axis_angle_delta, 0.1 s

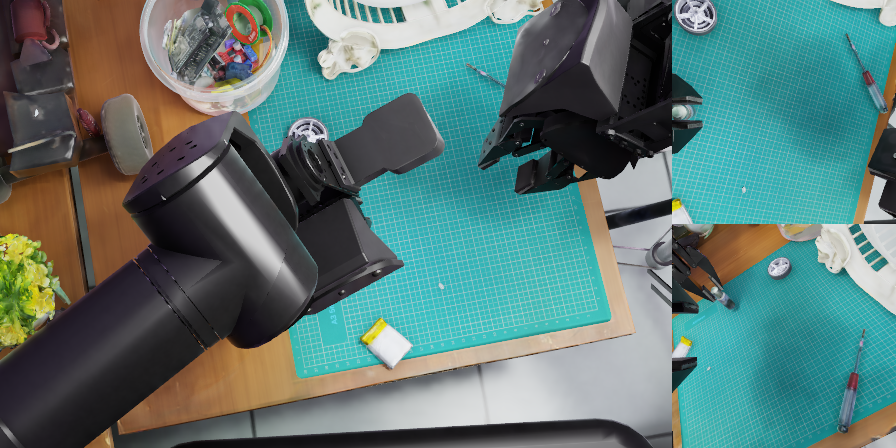R 388 -147 140, -4 51 -86, -52 -75 -42, 32. L 386 -10 62, 10 -36 -93, -97 -26 0, 12. Camera 167 45 1010, 22 -4 -97, -19 -98 0

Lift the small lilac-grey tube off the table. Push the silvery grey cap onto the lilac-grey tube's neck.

right position: 0.1 0.0 0.1; rotation: 0.71 -0.67 -0.23 0.1; gripper: 3.2
left position: -0.1 -0.1 -0.6; rotation: 0.34 0.67 -0.66 0.1; gripper: 0.0
